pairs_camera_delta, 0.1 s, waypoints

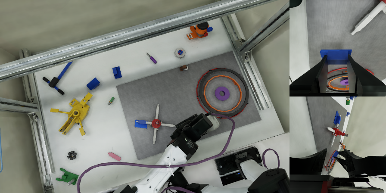R 107 237 843, -50 -68 54, -25 -48 -84, 63. L 182 144 863, 36 -9 93, -51 -85 12, 36. Camera 956, 0 -19 -98

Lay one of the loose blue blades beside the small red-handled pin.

R: position x=+1 y=-1 z=+0 rotation rx=+0.2 ry=+0.1 rz=+0.2 grip=+1 | L: position x=+37 y=+3 z=+13 rotation rx=-0.1 ry=+5.7 rz=+8.8 grip=-36
